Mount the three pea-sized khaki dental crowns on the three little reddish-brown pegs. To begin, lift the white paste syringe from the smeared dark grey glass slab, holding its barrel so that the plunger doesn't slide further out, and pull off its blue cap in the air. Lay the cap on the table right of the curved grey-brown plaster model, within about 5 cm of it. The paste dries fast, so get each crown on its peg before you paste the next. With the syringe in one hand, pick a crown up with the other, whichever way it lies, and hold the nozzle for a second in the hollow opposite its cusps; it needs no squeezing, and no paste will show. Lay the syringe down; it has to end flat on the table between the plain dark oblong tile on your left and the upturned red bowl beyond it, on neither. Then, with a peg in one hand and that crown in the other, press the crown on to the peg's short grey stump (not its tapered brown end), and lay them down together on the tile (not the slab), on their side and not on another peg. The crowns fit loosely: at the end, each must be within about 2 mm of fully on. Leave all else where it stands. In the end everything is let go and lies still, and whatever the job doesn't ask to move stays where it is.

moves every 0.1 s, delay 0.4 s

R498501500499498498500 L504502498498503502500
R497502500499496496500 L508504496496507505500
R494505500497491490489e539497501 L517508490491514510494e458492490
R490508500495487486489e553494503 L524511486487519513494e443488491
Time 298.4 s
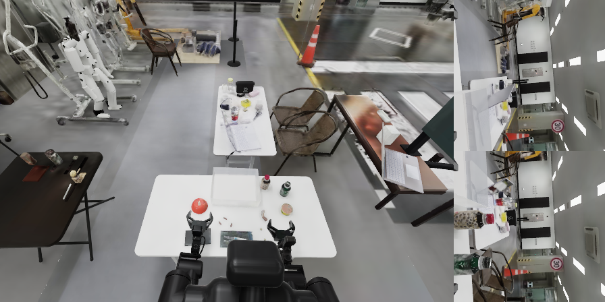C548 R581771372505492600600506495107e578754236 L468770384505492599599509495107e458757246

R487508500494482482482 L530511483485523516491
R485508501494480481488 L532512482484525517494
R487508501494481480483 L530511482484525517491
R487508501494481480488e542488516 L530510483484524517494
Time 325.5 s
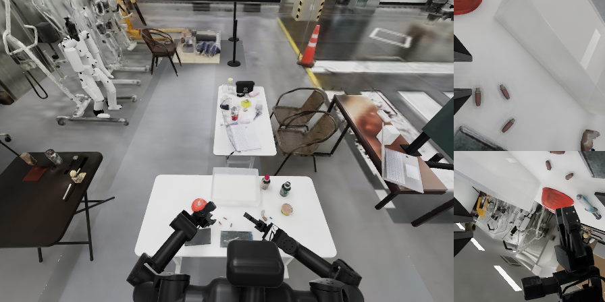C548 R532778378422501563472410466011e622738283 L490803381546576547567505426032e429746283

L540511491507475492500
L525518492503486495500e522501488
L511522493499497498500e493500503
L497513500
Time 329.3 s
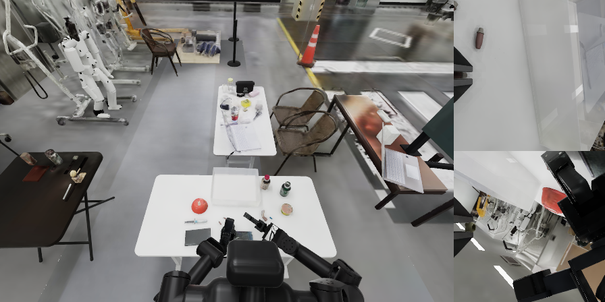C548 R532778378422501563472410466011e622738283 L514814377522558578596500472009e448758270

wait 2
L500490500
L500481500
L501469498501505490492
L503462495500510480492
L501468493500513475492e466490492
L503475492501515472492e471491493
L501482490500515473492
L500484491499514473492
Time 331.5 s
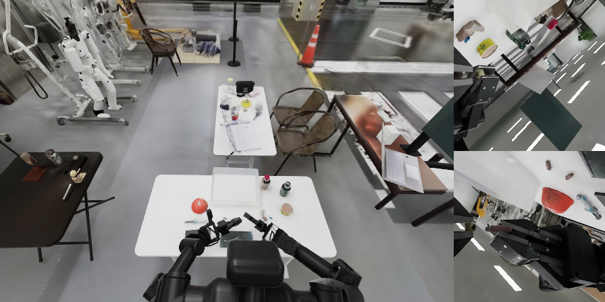C548 R532778378422501563472410466011e622738283 L526781370592494539523427436009e439754276

L500500502
L502499503
L502498503
L502499503
L502499504
L502499504
L502498503
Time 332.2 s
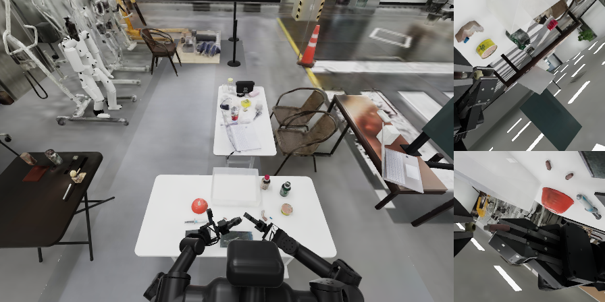C548 R532778378422501563472410466011e622738283 L526780371592494539522427436009e439754277

L502499503
L502498503
L502498503
L502498503
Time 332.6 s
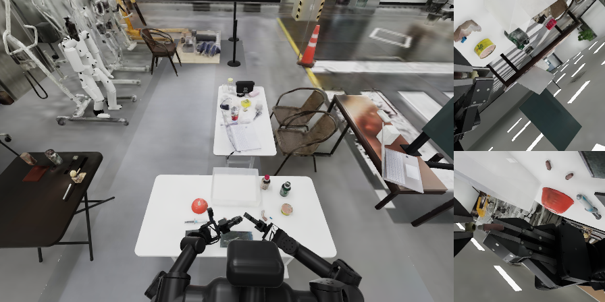C548 R532778378422501563472410466011e622738283 L527780372592494539523427436009e440754278

L503498503
L502498503
L502499503
L501500502
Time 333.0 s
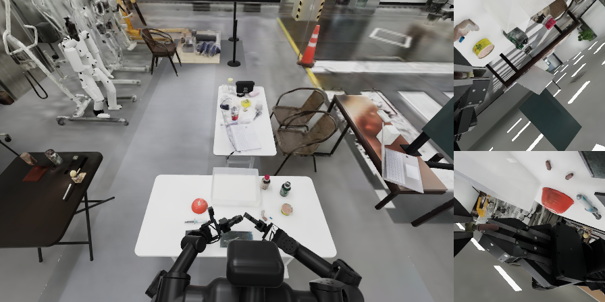C548 R532778378422501563472410466011e622738283 L528779373592494539523427436009e440754279

hold
hold
hold
hold
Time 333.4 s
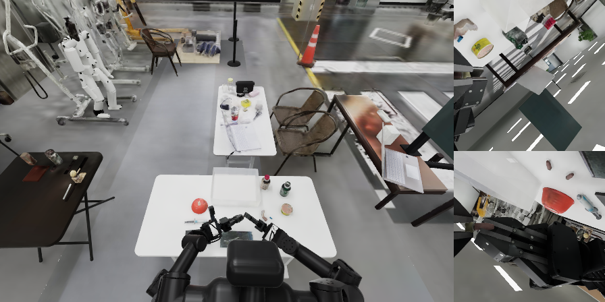C548 R532777378422500563472410466011e622738283 L529779374592494539523427436009e441754280

R499501500500500500514
R499500500500500500511
R500500500500500500508
hold
R504495506
R509492512
R520499509493502493500
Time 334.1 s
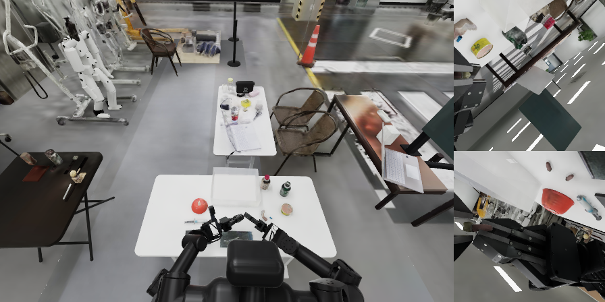C548 R532778378422501563472410466020e623738283 L529779374592494539523427436009e441754280

R529508503486505486500
R534512494482506482500 L492503496503502502492
R536515489479506479500 L484507493506503504492
R537516488478506478500 L466516486513506509492
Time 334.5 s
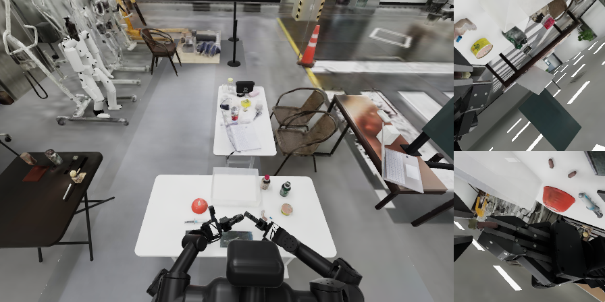C548 R535778380423507563469409472020e625735283 L529779374592494539523427436009e441754280

R537515489478506479500 L453524478518510513492
R536515489478506479500 L443530476520511516492
R536514490478506478500 L441530475521511517492
R535513491478506478500 L440531474522511517492
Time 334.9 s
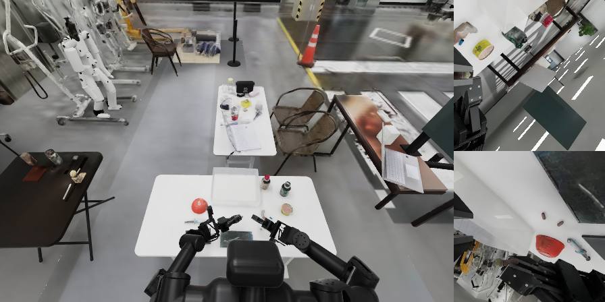C548 R547785375434543561446416501020e633727281 L524780372593494535523433429009e438753280

R535514491478506479500 L439531473522511516492
R533515491478506479500 L438531476520510517492
R533516491478507479500 L437531479518509518492
R529521492480506481500 L444529487510506520492
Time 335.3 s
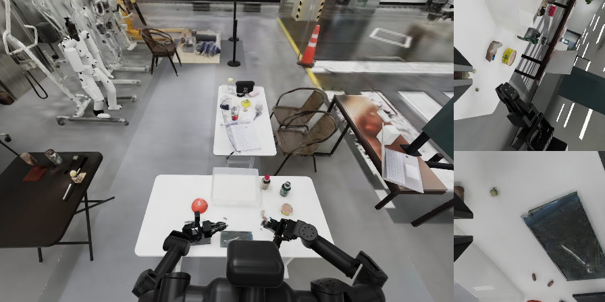C548 R563794367462584539423448537020e636722284 L498791362598507517518471406009e427748279

R526528493482505483500 L452528493502502522492
R513526497490503491500 L475520498499501521492
R502522501498501498500 L497515499497501520492
R500512501 L508508497498501513492
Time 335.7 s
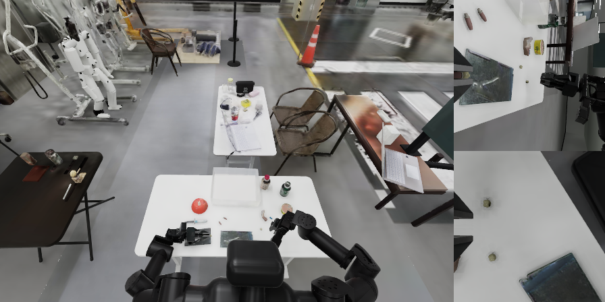C548 R578803361492599509418488556020e631723291 L474805354595529508508499400009e420744280

R500504499 L507503496499501506492
L506504496499501504492
L505504498500501503492
L504503499
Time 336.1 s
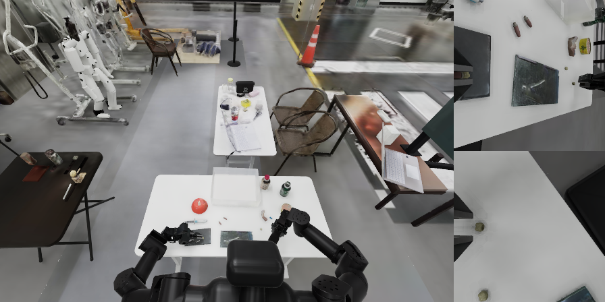C548 R581811360500600501418499558020e627726296 L468811355585552507508500400009e414739279

L502504499
L501502500
hold
hold
